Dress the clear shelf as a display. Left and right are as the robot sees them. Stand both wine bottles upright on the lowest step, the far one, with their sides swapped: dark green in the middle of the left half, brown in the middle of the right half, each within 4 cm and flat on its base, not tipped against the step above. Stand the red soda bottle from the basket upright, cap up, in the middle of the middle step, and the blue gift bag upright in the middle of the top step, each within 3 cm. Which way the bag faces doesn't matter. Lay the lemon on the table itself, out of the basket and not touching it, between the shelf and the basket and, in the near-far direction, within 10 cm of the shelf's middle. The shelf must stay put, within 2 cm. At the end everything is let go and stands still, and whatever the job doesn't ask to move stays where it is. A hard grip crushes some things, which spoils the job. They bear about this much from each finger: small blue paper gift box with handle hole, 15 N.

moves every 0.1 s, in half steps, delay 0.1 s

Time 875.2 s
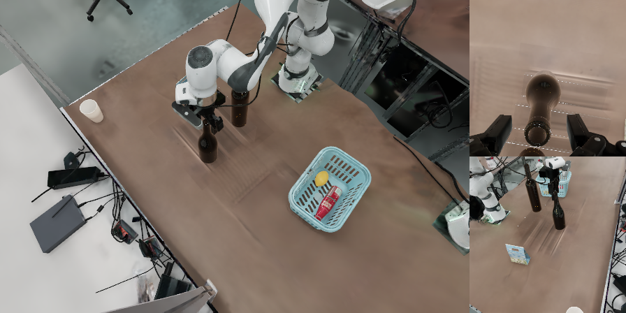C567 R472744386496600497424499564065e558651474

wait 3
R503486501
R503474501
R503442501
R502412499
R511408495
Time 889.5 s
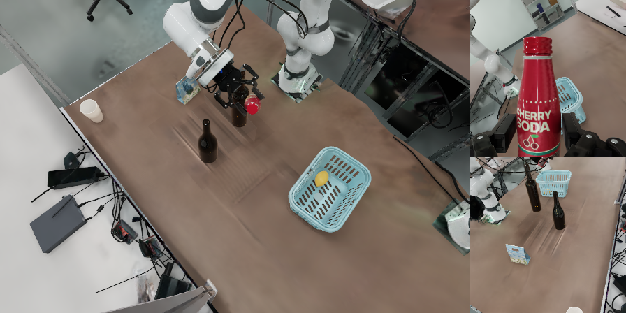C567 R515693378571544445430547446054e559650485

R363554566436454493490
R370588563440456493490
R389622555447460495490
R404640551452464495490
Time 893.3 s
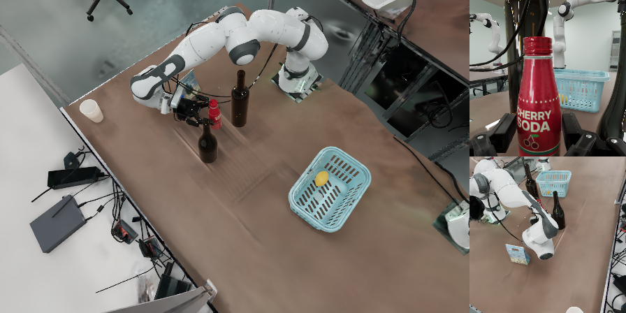C567 R482768412596505472472498404054e502706463

R501528497
R501526497
R498524496e493508509
R498520496e494506511
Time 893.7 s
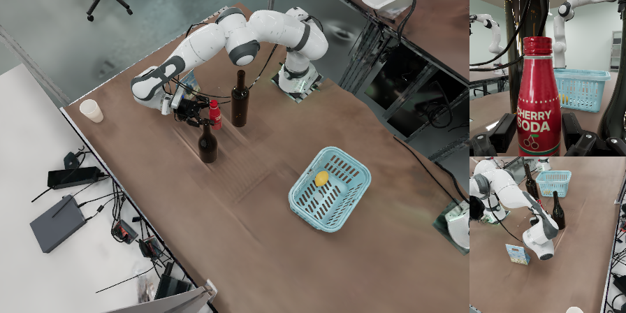C567 R482769413596505472472499404054e502706463

R498516495
R496514495
R496512495
R498512495
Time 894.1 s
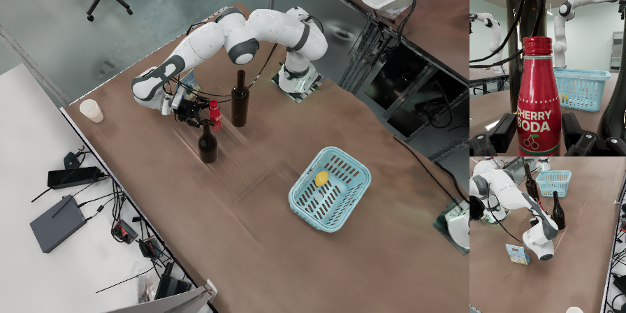C567 R482770413596505472472498404054e501707464

R500510496
R501506497
hold
hold
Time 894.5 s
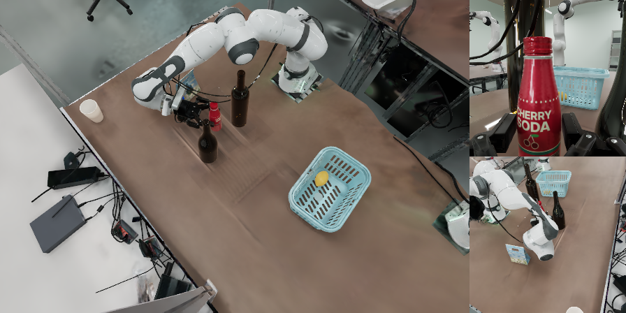C567 R482771412596506471471498404054e501707464

hold
hold
hold
hold
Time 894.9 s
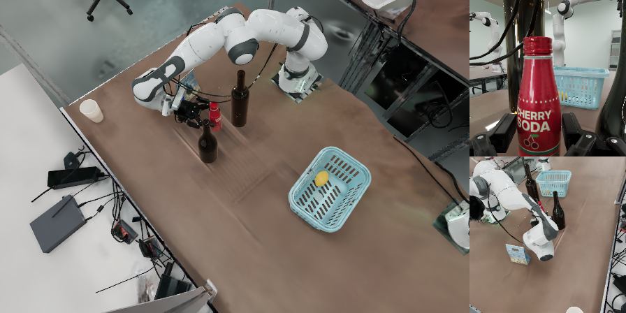C567 R482772412596505471471498404054e501707464

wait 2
R500498500500500500514
R500498500500500500511
R500498500500500500511
R500498500500500500509
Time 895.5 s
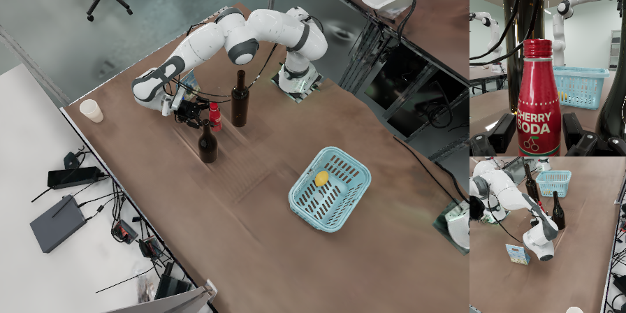C567 R482772412596505471471498404060e501707464

hold
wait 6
R488496503
R476492506
R464478512
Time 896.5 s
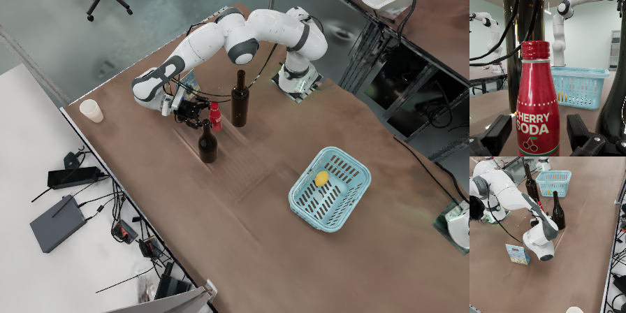C567 R481771412596505471471499404065e501707465

R453466512
R455440511500502500500
R460422504500504500500
R471410504511512506500
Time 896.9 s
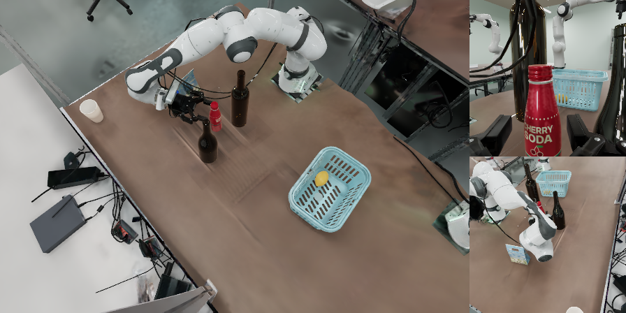C567 R476763415596507471471500404065e500706467

R481400502520520511500
R493384505536534522500
R501370506548546529500
R510362509555556535500e654264533
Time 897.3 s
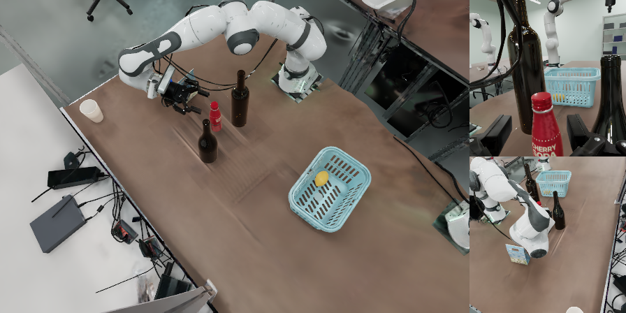C567 R471749417592516465463510407065e504696471

R523356512558558538500e684270542
R539366514561560539500
R548378516562558538500
R559392511562558536500
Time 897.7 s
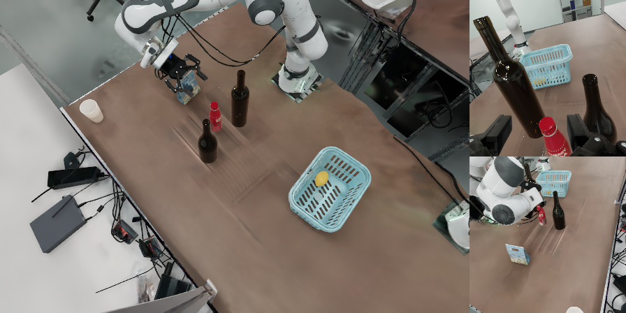C567 R469726419574547452436526428065e525667476

R565402509562556536500
R574412505560556537500
R580416502561556539500
R592424497559554540500
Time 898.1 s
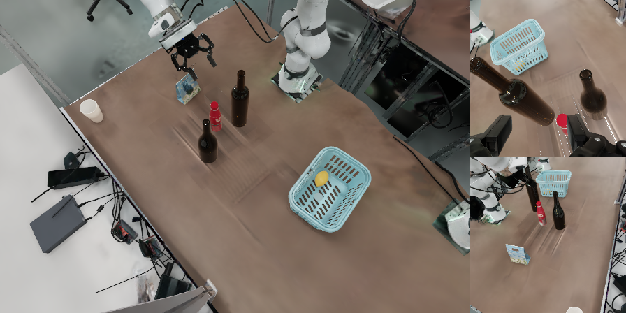C567 R476708421548576456414532461065e554651486

R602430493559554540500
R612444486559552540500
R615456483556550539500
R595476474550544535500
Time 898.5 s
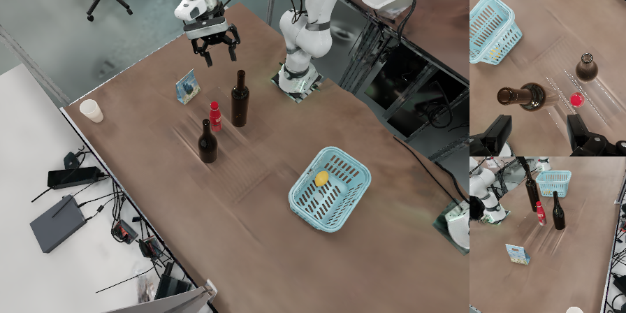C567 R490696420524593472403523492065e575648497

R576492469547540532500
R543506475534530522500
R520514480526520515500
R502514495516510506500
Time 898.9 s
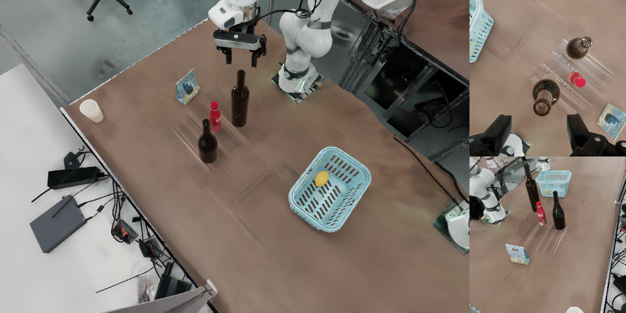C567 R506691414502600495402503520065e586648499

R490512502509504500500
R486510504
R486508502
R487508501
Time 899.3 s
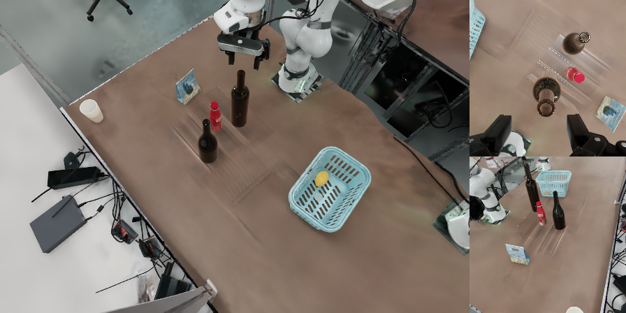C567 R507691414499600498403500523065e587649499

R487508499
R487508499
R490504498
R494500496
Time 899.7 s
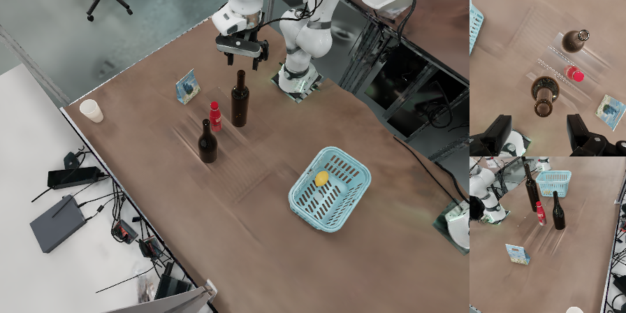C567 R507692414500600500403500524065e586648498

R498494496
R501492497
R502494499
R503498501
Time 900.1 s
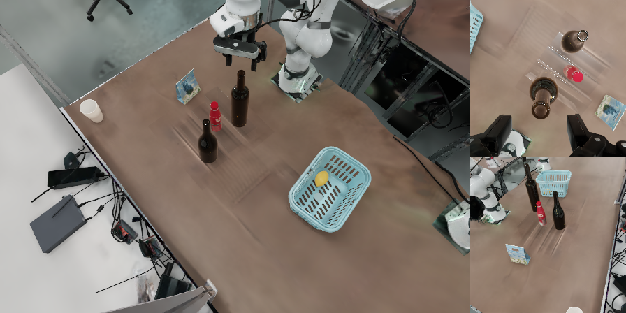C567 R505692414501600500403501524065e585648497

hold
hold
hold
R501516502500500500483
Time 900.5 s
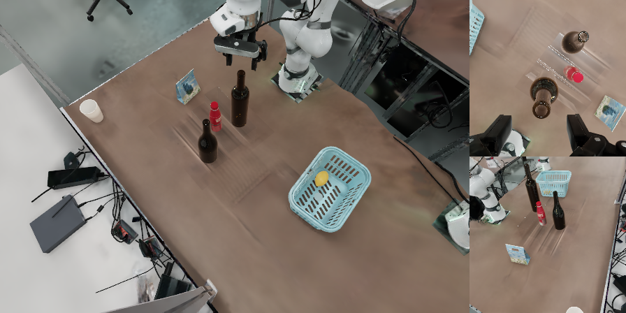C567 R506692414501600500403501523065e585648497

R501528502500500500483
R500552500500500500483
R499570498499500503495
R499576498
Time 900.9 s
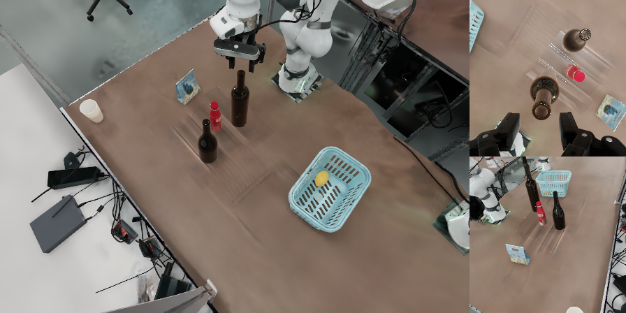C567 R506695414502600501403501523048e584648497

R500572500
R504556505
R505542507
R508524508495502504500
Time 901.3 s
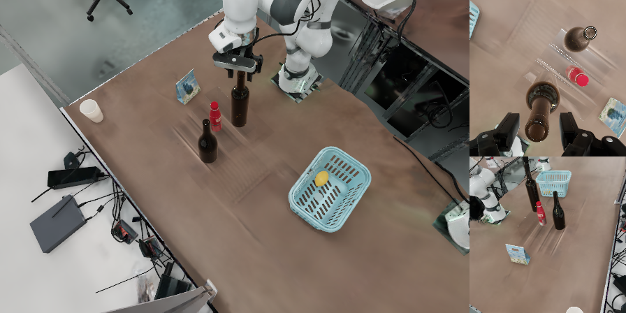C567 R505705413502600502403502522048e584648497

R508510508495502504500
R508504508496502506500
R508500508494502507500
R508500508494502507500
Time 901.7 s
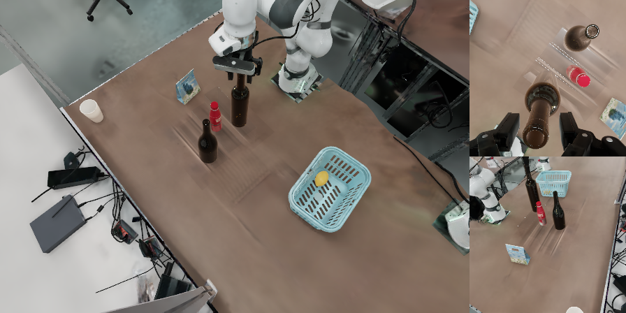C567 R505707413503600502403502522048e584648497

R508500508494502507500
R508502508495502504500
R508502508
R504502505
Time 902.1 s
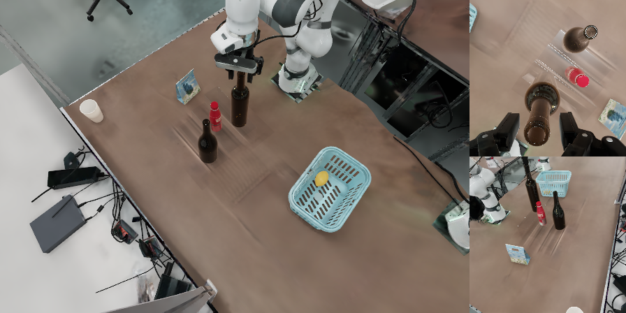C567 R505707413501600501403501523048e586649499

hold
R498502496
R498502495
R497500493
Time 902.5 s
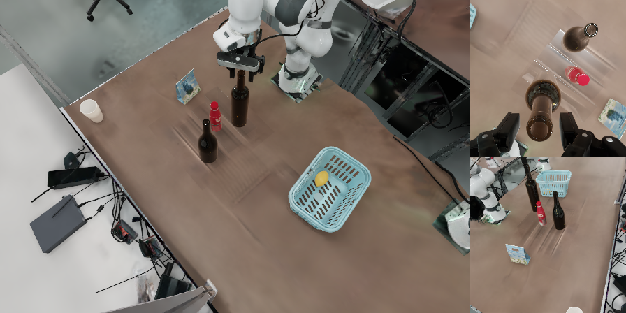C567 R506707415499600500403499523048e589649501

R497500493
R499500492
R499500492
R500500491
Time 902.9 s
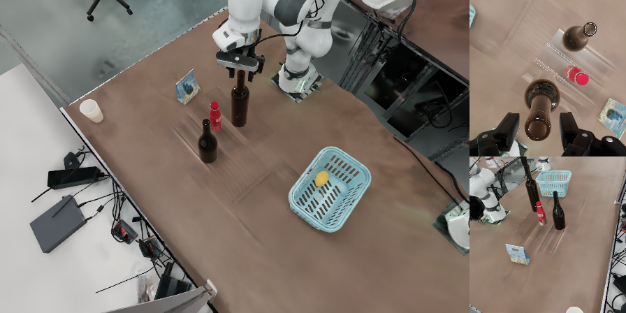C567 R506707415499600500403499523048e589649501

R499500492
R499500492
R498498495
R496498495
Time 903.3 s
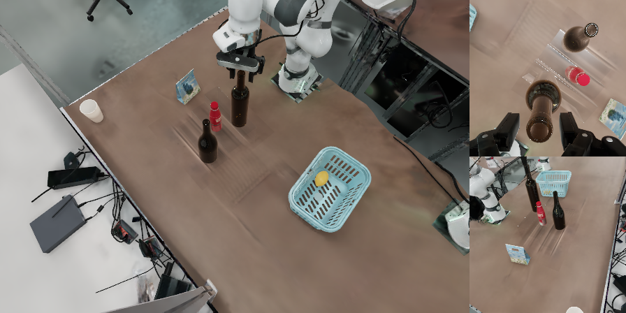C567 R506708414500600500403500523048e589649500

R497496497
hold
hold
hold
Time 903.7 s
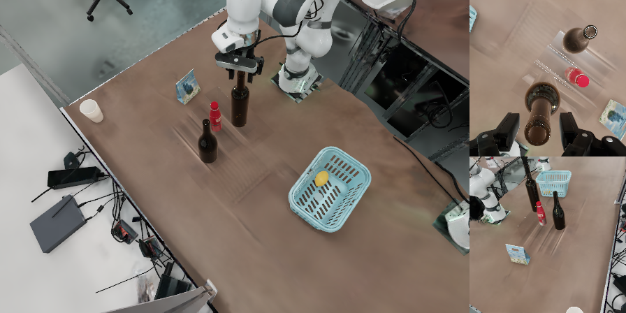C567 R505707414500600499403500523048e588649500

R503500503
R503500503
R503500503
R503500503
R503500503
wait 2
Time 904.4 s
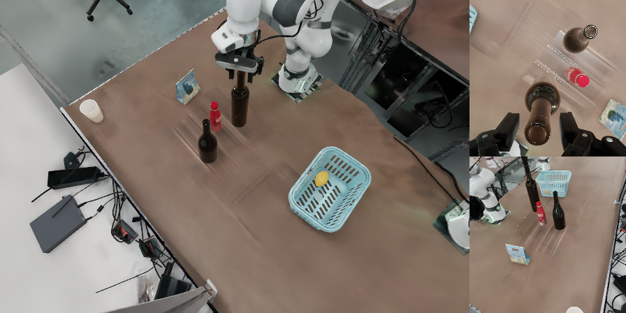C567 R505707414500600500403500523048e588649499

hold
hold
R503500501500500500460
R503500501500500500460
R500500500500500500460
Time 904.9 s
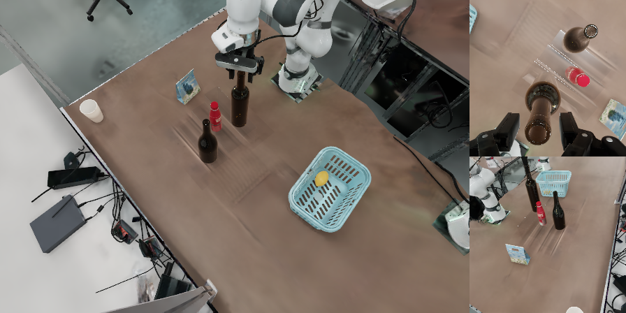C567 R505707414500600500403500523048e588649499

R500500500500500500463
R500500500500500500472
R500500500500500500471
R500500500500500500471
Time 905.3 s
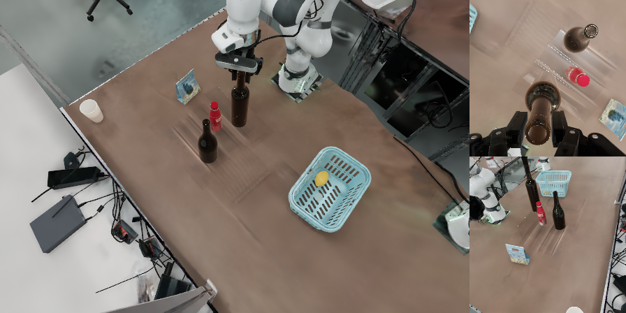C567 R506707414501600500403501523029e588649499

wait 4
R500488500
R500476500
R499448503
R496420502
R480410515
R466412528
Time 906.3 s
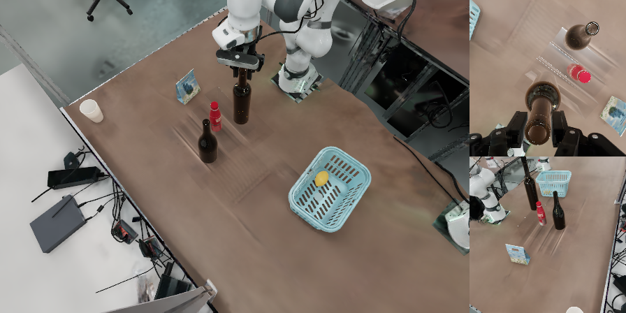C567 R507703415502600501403501523029e587649499

R442426556
R421438580497498503490
R397446593498496505490
R379448597501496506490
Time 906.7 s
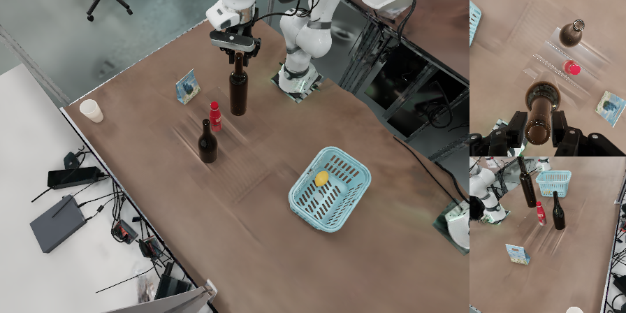C567 R502693422502600499403502525029e586649499

R367456575501496508490
R360462550503496507490
R355476507503496507490
R349488474503496507490
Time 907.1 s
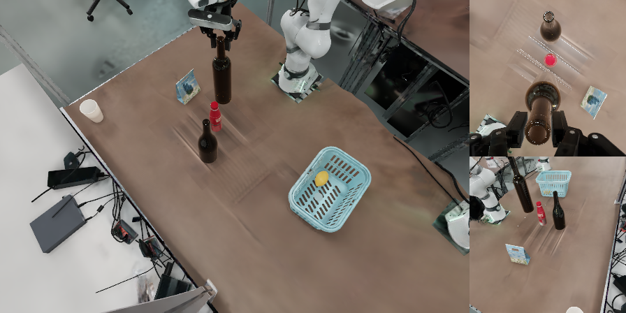C567 R488689433501600497403502525029e583648498

R350508446503496507490
R351524428501494508490
R364550428501494508490
R379570433501494508490
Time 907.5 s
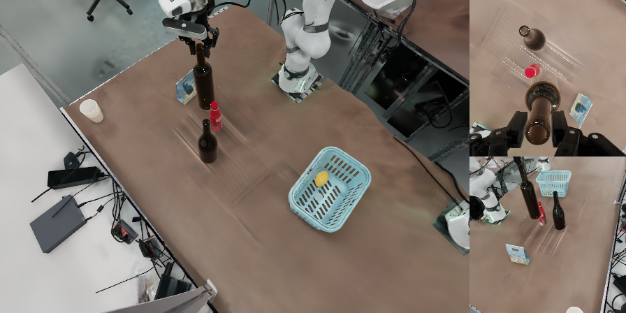C567 R468693426501600497403501525029e567648488

R406590445500496509490
R427600453500496509490
R452610464498496510490
R470616472498496510490
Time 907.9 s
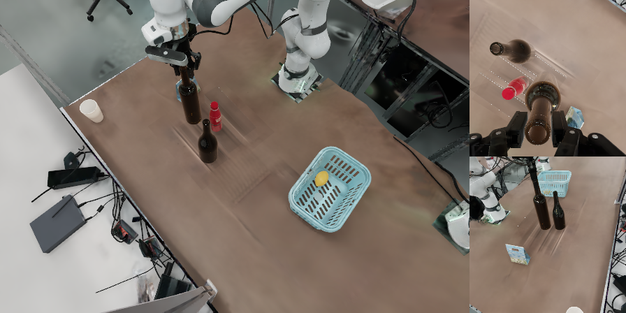C567 R455707418500600498403501525029e557650481

R486614482498496510490
R495608489499496507490
R500578496499496507490
R499550498499496507490
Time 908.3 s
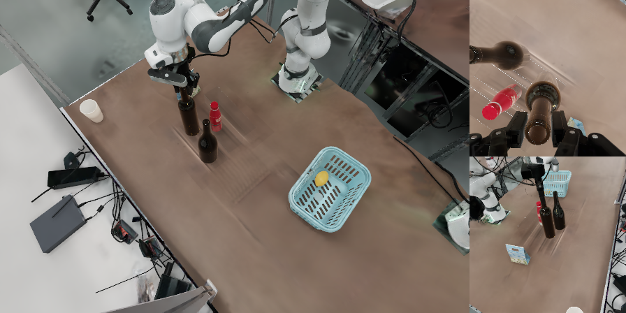C567 R452729414500600498403500524029e554651479

R497518497497496508490
R495496498498496510490
R494484496498496510490
R495482498497496508490
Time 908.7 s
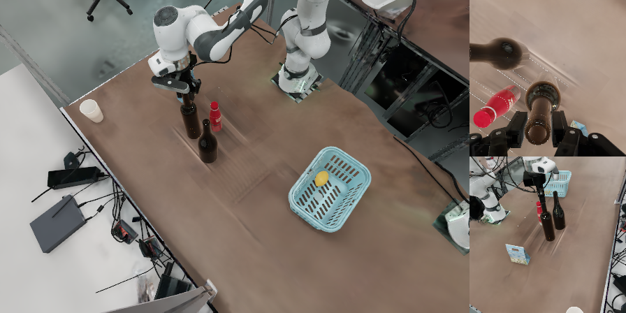C567 R452735415500600498403501524029e554651479

R497482497497498508490
R497482497499498507490
R497482499499498507490
R502484504500498504490
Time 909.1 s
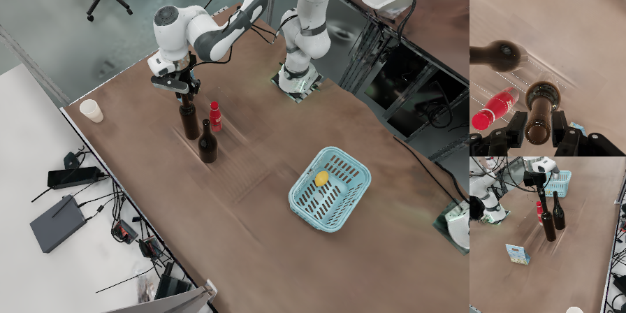C567 R451735414499600497403500524029e554651479

R503488507
R502494510
R502500510
R500504509
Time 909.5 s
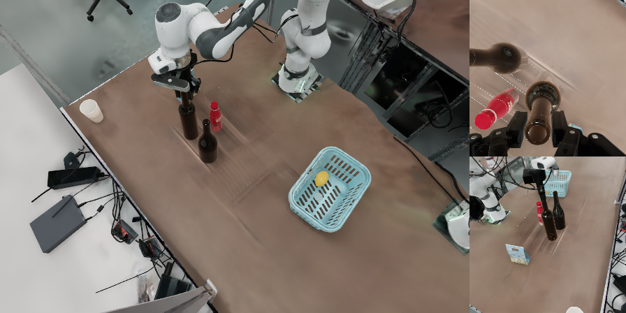C567 R452733413497600496403498524029e556651480

R498506505
R497504503
hold
R497500497
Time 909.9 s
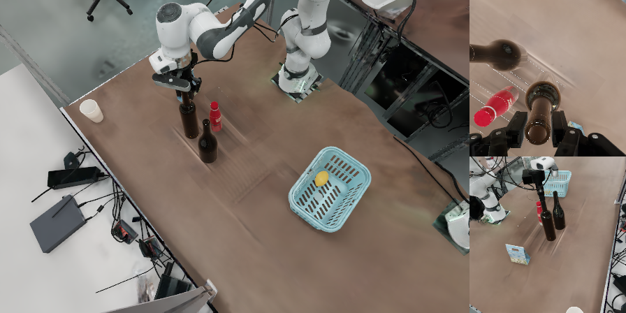C567 R452733414497600497403498524029e556650480

R497498497
R497498497
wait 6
R497506499
R497514499
R499522498
R499528498
R499530498
R500530500
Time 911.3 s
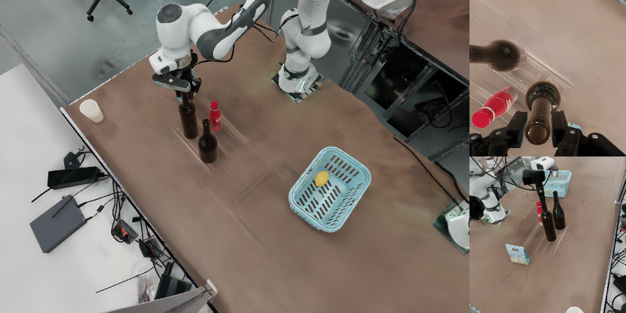C567 R452734414496600497403497523029e556650480

R499524498
R499518498
R497514499
R497514499
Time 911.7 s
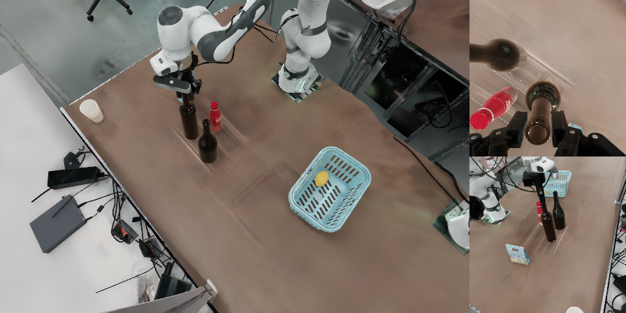C567 R452736414497600497403497523029e556650480

R497514499
R497512499
R497510499
R499506498
hold
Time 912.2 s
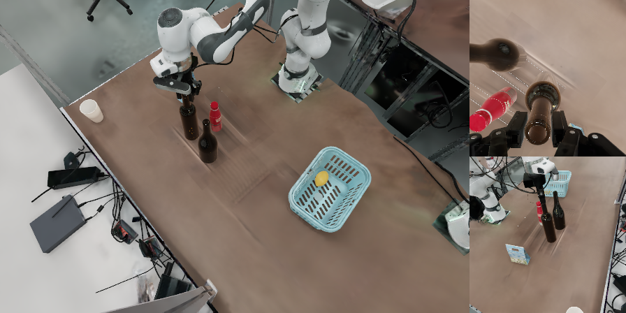C567 R452737414497600497403498523029e556651480

hold
R499502498500500500536
R499502498500500500536
R499502498500500500536
